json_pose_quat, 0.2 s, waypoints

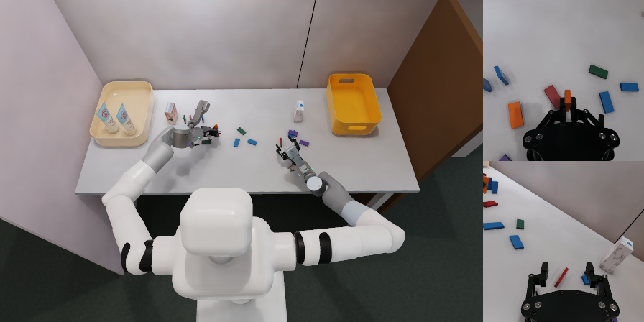R 528 -252 78, 91 38 -13, 40 -83 38, 57. L 626 57 68, 60 -47 -65, -48 -86 18, 7. Camera -193 -46 1184, 50 -1 -87, -3 -100 -1
{"right": {"position": [0.528, -0.252, 0.078], "rotation": [0.000, 0.694, 0.291, 0.659], "gripper": 0.057}, "left": {"position": [0.626, 0.057, 0.068], "rotation": [0.184, 0.887, -0.191, 0.378], "gripper": 0.007}}

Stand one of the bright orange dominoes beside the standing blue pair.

{"right": {"position": [0.536, -0.277, 0.070], "rotation": [0.015, 0.735, 0.216, 0.643], "gripper": 0.058}, "left": {"position": [0.637, 0.066, 0.062], "rotation": [0.135, 0.889, -0.141, 0.414], "gripper": 0.000}}
